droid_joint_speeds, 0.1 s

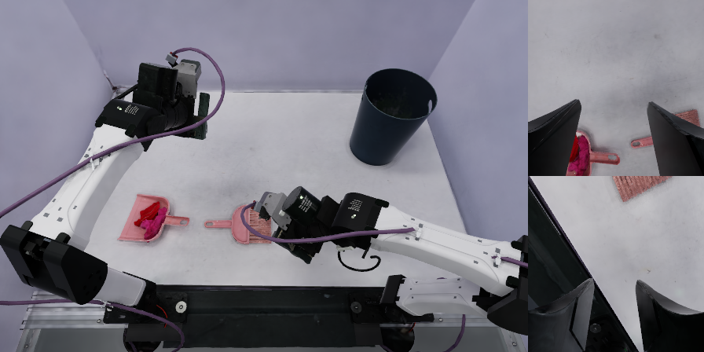R joints 62 72 60 -52 0 -1, 123 -70 140, 21 39 -90, 89 -45 1, 44. L joints -18 86 88 -45 -3 -3, 381 190 262, 72 -17 -67, -23 -97 0, 68. Camera -110 11 845, 51 0 -86, 0 -100 0

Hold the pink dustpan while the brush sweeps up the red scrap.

[0.01, -0.01, -0.01, 0.02, 0.02, 0.01, 0.48, 0.00, 0.00, 0.00, 0.00, 0.00, 0.00, 0.20]
